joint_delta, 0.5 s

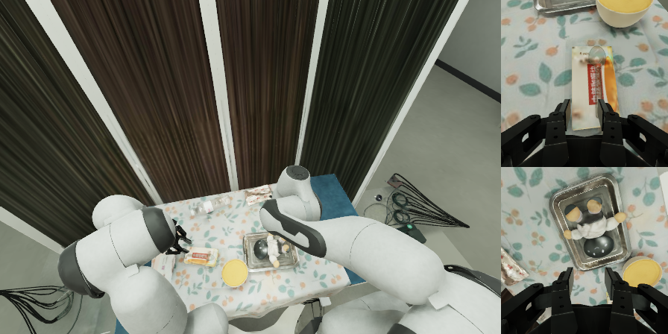R joints 11 -25 14 -152 18 133 76, 368 -56 252, 5 17 -98, -95 33 0, 38. L joints 23 15 3 -138 -35 122 112, 388 338 72, -12 -59 -80, -98 22 -2, 34. Camera -82 52 1092, 67 -4 -74, -9 -100 -3

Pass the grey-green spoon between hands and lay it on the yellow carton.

R500500500500500500500499 L516462521587563374431499
